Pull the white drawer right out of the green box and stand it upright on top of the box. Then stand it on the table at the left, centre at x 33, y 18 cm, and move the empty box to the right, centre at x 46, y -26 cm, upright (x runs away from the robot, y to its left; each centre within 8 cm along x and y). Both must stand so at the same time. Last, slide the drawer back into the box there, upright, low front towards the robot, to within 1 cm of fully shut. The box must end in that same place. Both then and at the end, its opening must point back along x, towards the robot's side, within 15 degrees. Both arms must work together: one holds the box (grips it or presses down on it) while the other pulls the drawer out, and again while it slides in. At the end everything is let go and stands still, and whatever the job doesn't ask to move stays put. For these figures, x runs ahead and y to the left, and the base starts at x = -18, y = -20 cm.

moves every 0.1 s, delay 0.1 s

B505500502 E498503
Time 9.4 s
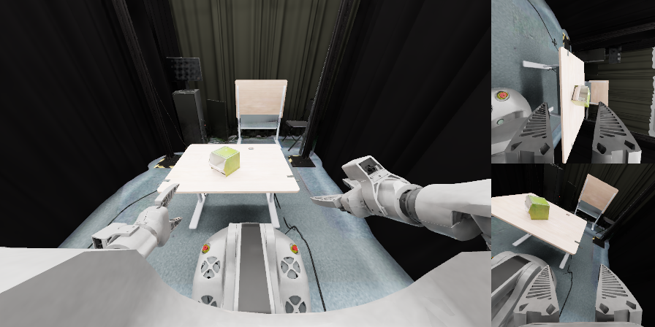C534 R573585342500563578588464530119e629552228 L442595341502538593501407538119e456557178 E500533

B510500501
B515500500
B519500500
B521500500
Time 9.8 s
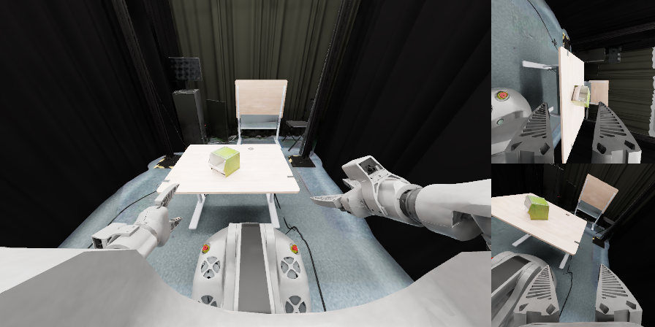C534 R568585337499563578588464531119e626552223 L437595335501538593501407538119e453557171 E500533

B522500500
B522500500
B522500500
B522500500
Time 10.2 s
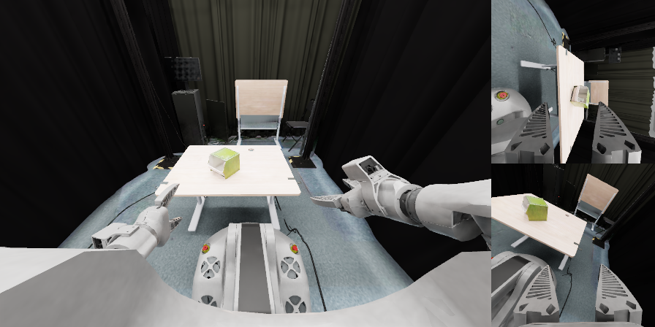C533 R572589342499563578588464530119e629555228 L441598341502538593501407538119e455560177 E500533

B522500500
B521500500
B521500500
B521500500
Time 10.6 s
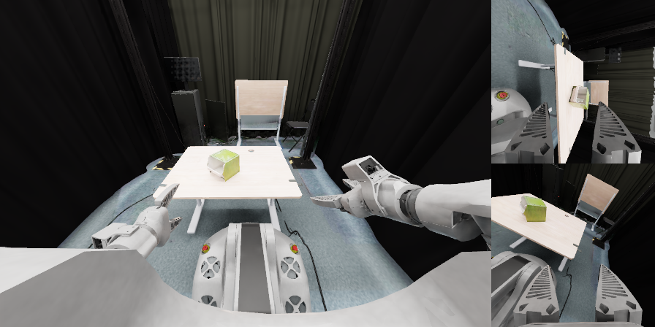C534 R570588341499563578588464530119e626555226 L438598339501538593501407538119e453560176 E500533

B522500500
B522501500
B522501500
B522501500
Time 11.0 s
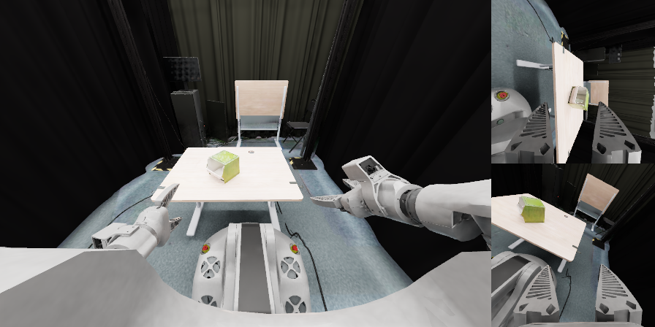C534 R571591342498563578588464531119e629557228 L439600338500538593500407538119e456562175 E500533

B522501500
B522501500
B522501500
B522501500
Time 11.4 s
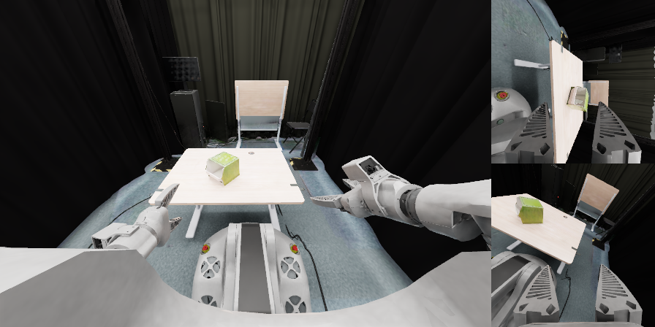C533 R574586342500563578588464530119e630552227 L443595341502538593501407538119e456557177 E500533

B522501500
B521501500
B521501500
B516501500
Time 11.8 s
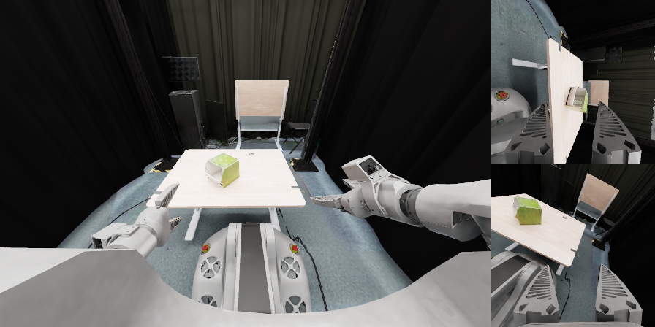C533 R570589341499563578588464531119e627555226 L439598339501538593501407538119e454560175 E500533

B512501500
B507501500
hold
hold
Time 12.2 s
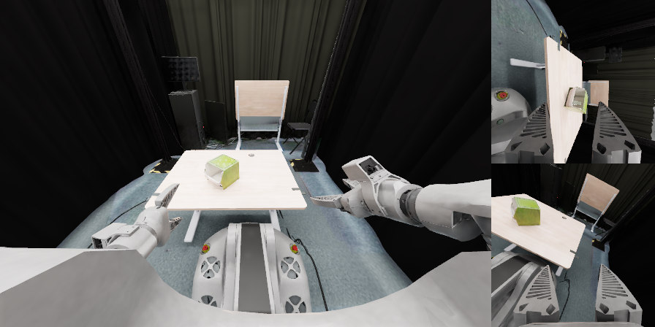C533 R571587341500563578588464530119e627554226 L440597340502538593501407538119e453559177 E500533

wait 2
L501502506500502500495
L501504511500504500495
L503505515500506500474e458518511
L504504516500506500477e454516513
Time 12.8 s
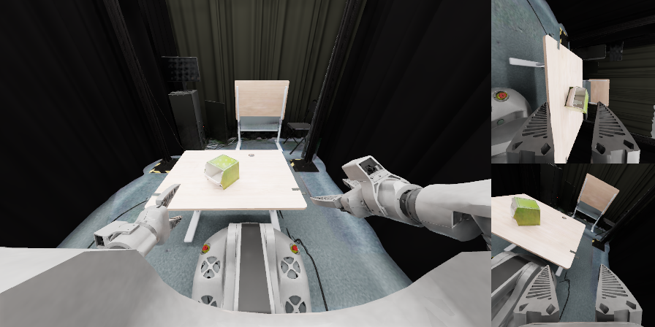C533 R571587341500563578588464530119e627554226 L440598343506538592502407538100e447563179 E500533

L502505516499506501491
L501504516499505501500
L501503517500505500500
L502503516500506500500
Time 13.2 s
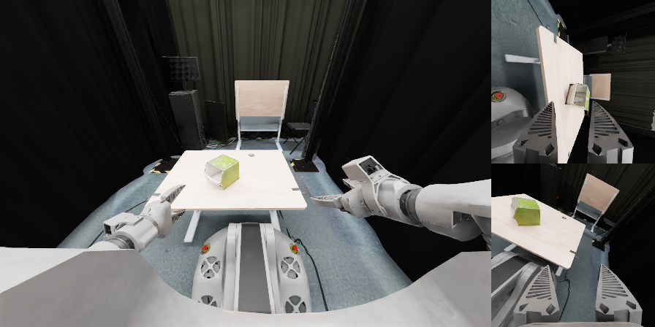C533 R571587341500563578588464530119e627554226 L441600349513539591505408538089e435569185 E500533

L503504515500506501500
L503504515500505501475
L502504515500505500475
L502504516500506500489
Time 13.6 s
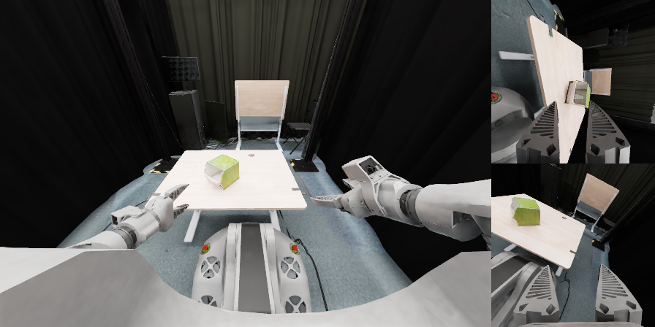C533 R571587341500563578588464530119e627554226 L442602354519539590508408538062e427574191 E500533

L502504516500506500500
L502504516500506501500
L502504515499506501500
L502504515499506501500
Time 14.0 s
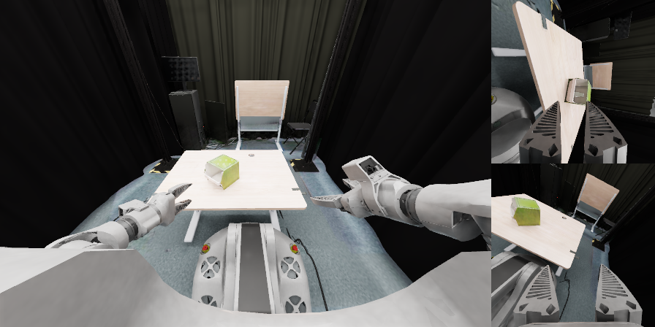C533 R571587341500563578588464530119e627554226 L443604360526540588511408538063e420577199 E500533

L501503515500505500500
L501503515500505500483
L500504515500505501483
L500504515500505501492
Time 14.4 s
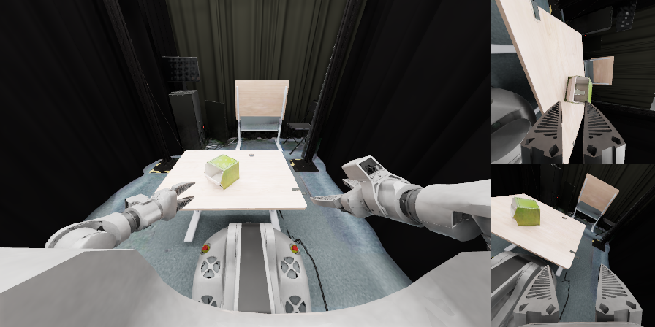C533 R571587341500563578588464530119e627554226 L444606365532540586514408538045e414579206 E500533

L501504515500505500500
L501504516500505500500
L501504516500505501500
L503503516500505501500
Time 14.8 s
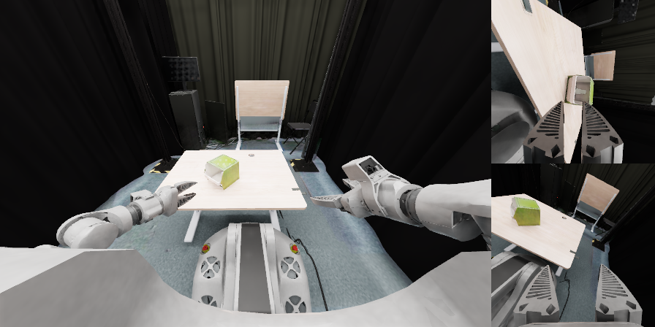C533 R571587341500563578588464530119e627554226 L444609370538541583517409537045e409580214 E500533

L503503514500505500500
L503504514500505500496
L502504515500505500500
L502503515500505500500
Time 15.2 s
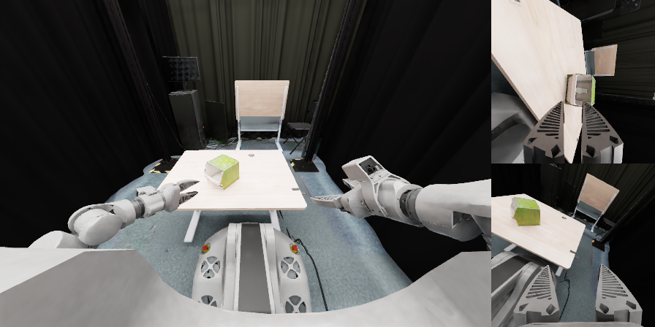C533 R571587341500563578588464530119e627554226 L445611375543541580519409536042e404580222 E500533

L502504515500504500500
L503504515500504500500
L502503515500505500500
L502503516500505500500
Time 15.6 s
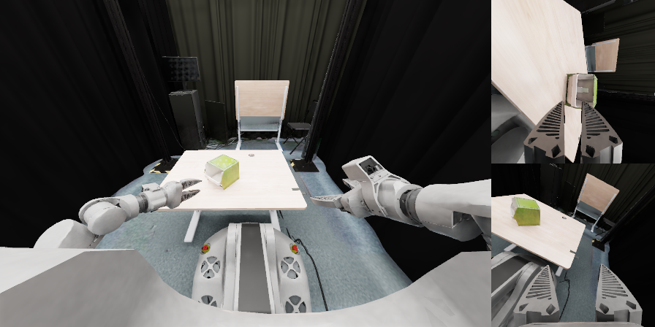C533 R571587341500563578588464530119e627554226 L445614380548542577521409536042e401580230 E500533

L501503515501504500500
L501502513501504500500
L501503512500503501500
L501502511500503501500
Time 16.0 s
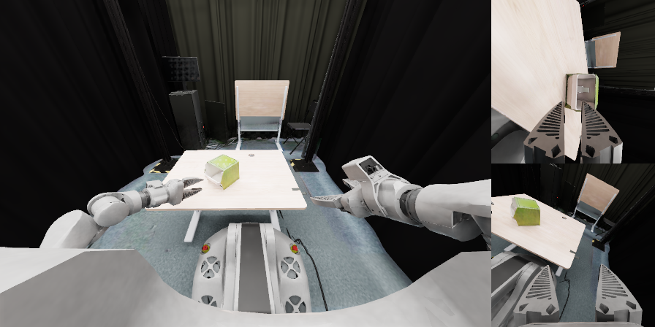C533 R571587341500563578588464530119e627554226 L446616385552542575523409535042e398579237 E500533

L501502510
L500501509500502500500
L500502508500503500500
L500501508
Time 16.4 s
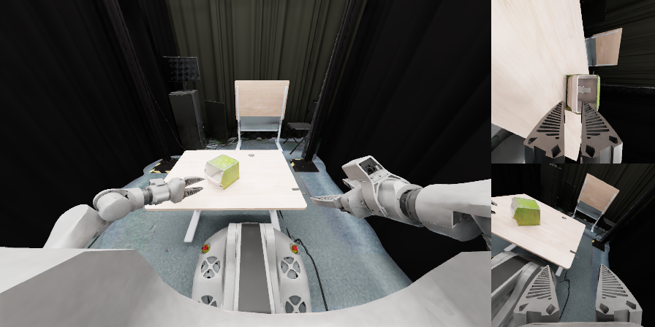C533 R571587341500563578588464530119e627554226 L446618388554542573524409534042e397578242 E500533

L501500507
L501500506500502500500
L501501506
L500500507
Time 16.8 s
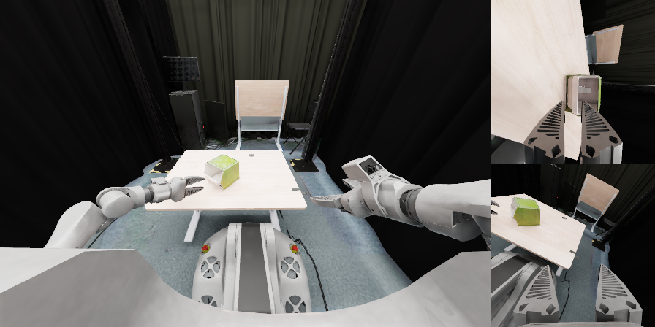C533 R571587341500563578588464530119e627554226 L446619390555542572525409534042e396577246 E500533

L501500506501502500500
L500501505
L499502505
L500502505500501501500
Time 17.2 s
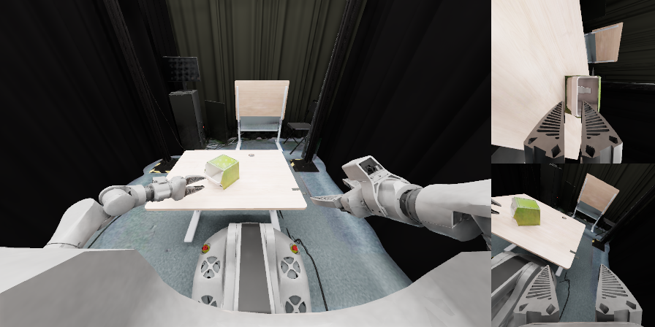C533 R571587341500563578588464530119e627554226 L447619392557541571525409533042e395577248 E500533

L500502506500502501500
L500501506
L499501506500501500500
L500502505
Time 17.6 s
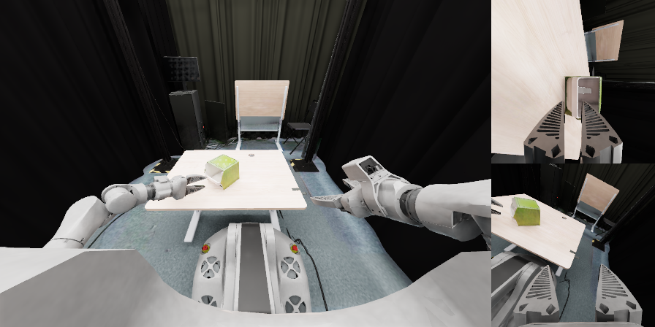C533 R571587341500563578588464530119e627554226 L447620394558542570526409533042e395576251 E500533

L499501503
hold
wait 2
R500500502e500501501
R502500508500502503500e499504502
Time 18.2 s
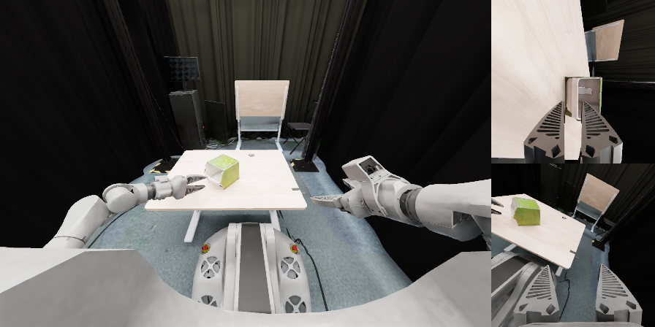C533 R571587341500563578588463530119e627554226 L447620394558542570526409533042e395576252 E500533

R504500516501503507500e496509502
R505498525502505511500e494515502
R508497533502507514500e492519506
R510495542503507516500e491522510
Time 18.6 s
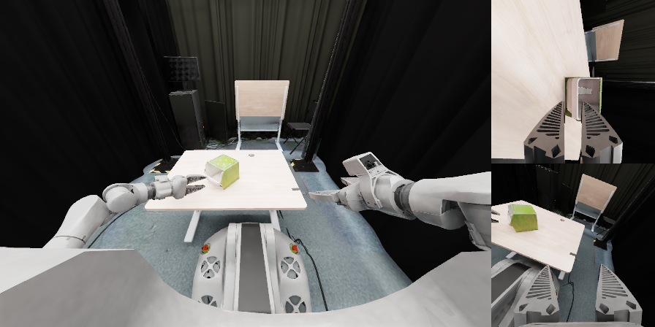C533 R573588349496562578594476524119e625559228 L447620394558542570526409533042e395576252 E500533

R511494549505507518500e488526512
R510494553505507520500e484530515
R509495558506507521500e482532521
R506495563507505522500e480532526
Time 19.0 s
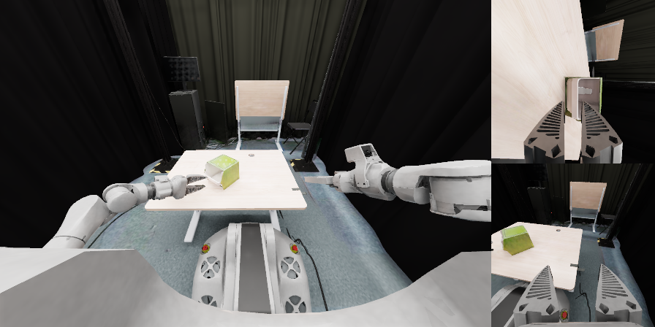C533 R575589369487555582599500516119e619570234 L447620394558542570526409533042e395576252 E500533

R500496566507503522500e478531531
R493497568507502521500e476529538
R483497569507499519500e473527544
R471497569508496518500e471523548
